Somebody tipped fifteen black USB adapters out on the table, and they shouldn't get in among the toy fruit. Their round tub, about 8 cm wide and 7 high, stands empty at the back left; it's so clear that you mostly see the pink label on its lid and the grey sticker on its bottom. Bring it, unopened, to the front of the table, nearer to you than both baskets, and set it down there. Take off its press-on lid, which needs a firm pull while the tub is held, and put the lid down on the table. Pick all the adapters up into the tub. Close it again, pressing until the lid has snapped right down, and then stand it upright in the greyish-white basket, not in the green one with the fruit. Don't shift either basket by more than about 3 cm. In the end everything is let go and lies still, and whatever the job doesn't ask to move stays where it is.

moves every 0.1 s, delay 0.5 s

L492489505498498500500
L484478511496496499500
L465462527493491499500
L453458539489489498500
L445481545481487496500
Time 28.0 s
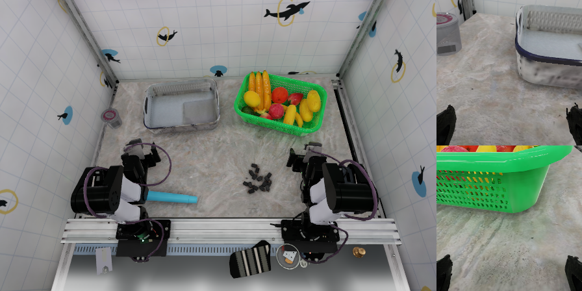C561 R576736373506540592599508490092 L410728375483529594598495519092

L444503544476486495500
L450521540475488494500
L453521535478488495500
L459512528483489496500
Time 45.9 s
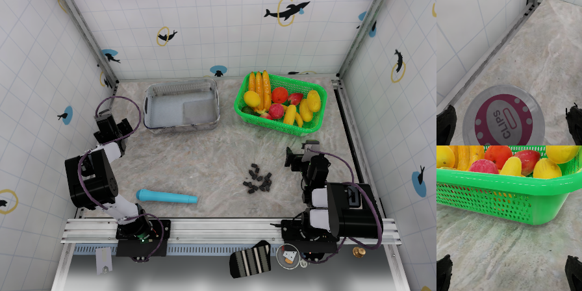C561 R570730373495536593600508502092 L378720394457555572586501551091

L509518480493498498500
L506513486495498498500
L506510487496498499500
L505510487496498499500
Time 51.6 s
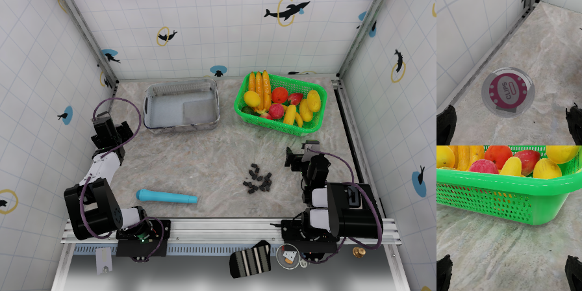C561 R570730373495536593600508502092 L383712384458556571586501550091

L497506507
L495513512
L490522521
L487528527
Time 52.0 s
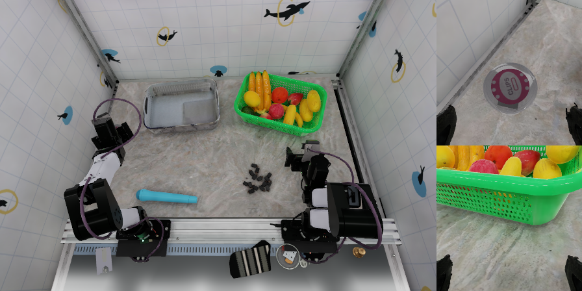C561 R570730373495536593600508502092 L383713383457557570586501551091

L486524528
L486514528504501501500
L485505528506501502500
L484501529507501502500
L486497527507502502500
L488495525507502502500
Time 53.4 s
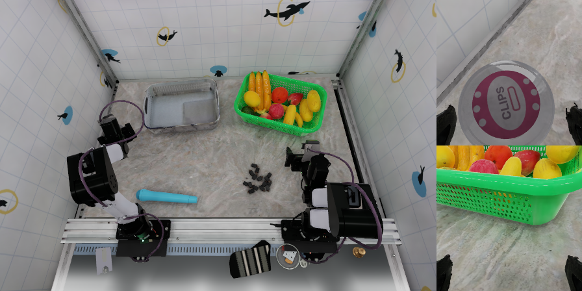C561 R570730373495536593600508502092 L379729393457560567585502553091

L499498504
hold
hold
hold
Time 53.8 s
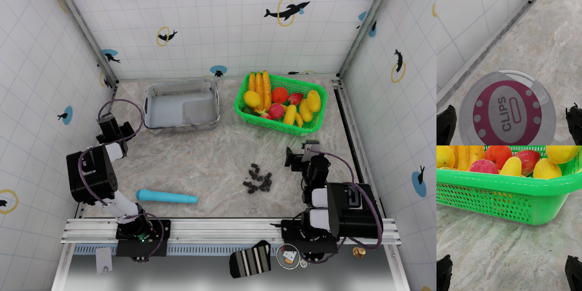C561 R570730373495536593600508502092 L378728395457558569585501552091

hold
L498503499
L496505498499500500500
L496507498498500499500
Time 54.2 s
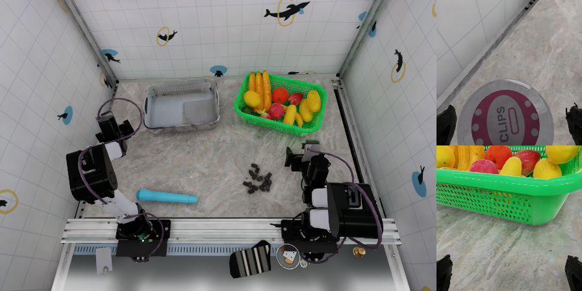C561 R570730373495536593600508502092 L377727396458557571586501551091

L497508499
L500507499
L501505499
hold
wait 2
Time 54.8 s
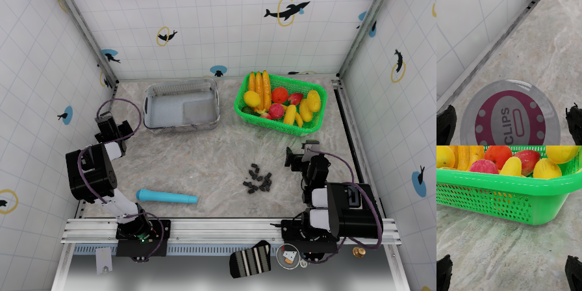C561 R570730373495536593600508502092 L376728396457557570586501551091

L500501499499500500477
L500501499499500500477
L500501499499500500486
L500501499499500500486
L500501499499500500486
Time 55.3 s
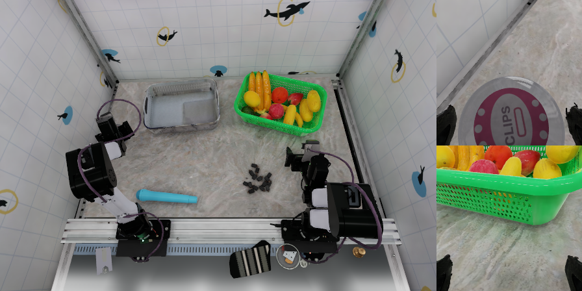C561 R570730373495536593600508502092 L376729396458558570586501551091

L506487495
L511473492
L533467478499511500490
L553462466501522500490
L575476456500532500490
L588499449496539499490
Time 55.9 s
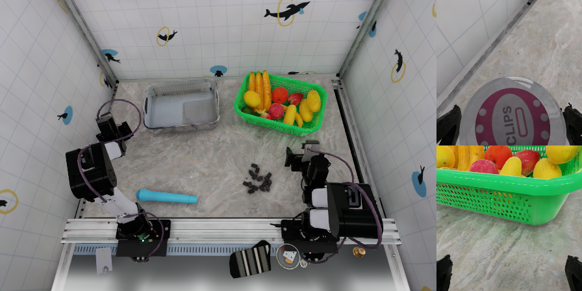C561 R570730373495536593600508502092 L376729396458558570586502550083

R487496497500491499500 L591515453493541499490
R474492494500482499500 L590517458493542499490
R458488490500472498500 L588514465494544499490
R447491487498464496500 L585513468495546499490
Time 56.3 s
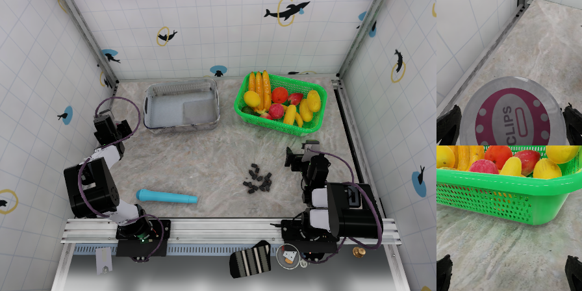C561 R570730373495536593600508502092 L383717391464554576591501542083

R441495485496460495500 L586514469495547499490
R436498482494457495500 L589515468495548500490
R432502479494454495500 L593513467496549500490
R432504476495453495500 L592511467496549500490
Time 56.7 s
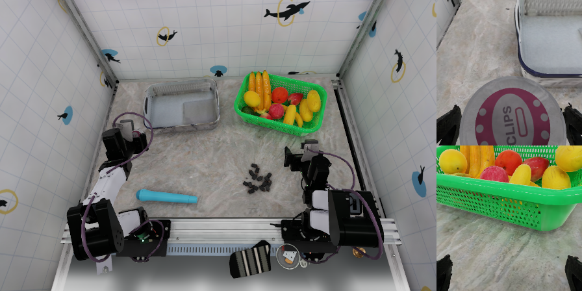C561 R567726372487532594599509511092 L408715380496555584600502504083

R433510475496457495500 L590509469496548499490
R434515474496461496500 L588502472498547499490
R437519475497465496500 L587497473500547498490
R441520478499469497500 L586496472501546498490
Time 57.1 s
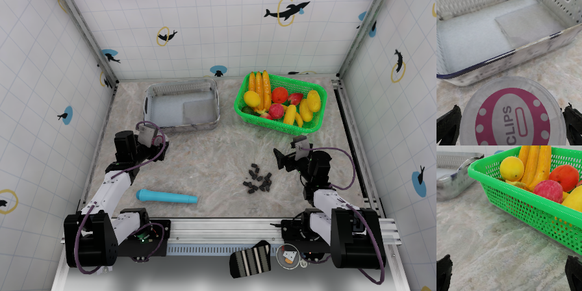C561 R552720370457531585590504544092 L434716375533556576591503458083

R444518482502471498500 L577502473500544498490
R446514485504472499500 L568508473499541498490
R452508489506475500500 L544520476498528498490
R457505491507478501500 L525530478498517498490
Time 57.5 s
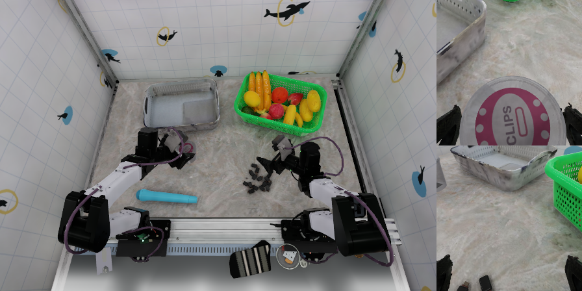C561 R532722364428535559565504576092 L462719368564559548560501420083

R467504491506482501500 L510527482498509498490
R474505490504485501500 L505524485499506498490
R484503492503490501500 L504515486499505498490
R489502493502493501500 L504508486498504498490
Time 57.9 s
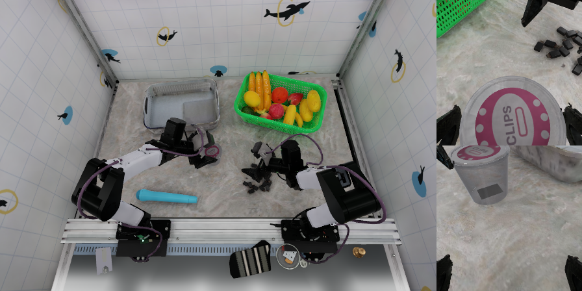C561 R513731358414540532538506592092 L488722365579559516518502402083

R493502494501494500500 L503505485498504499490
R493502494501495500500 L502506484497504499490
R494503494501495500500 L502507484496504499490
R494504493500495500500 L502507484496504499490
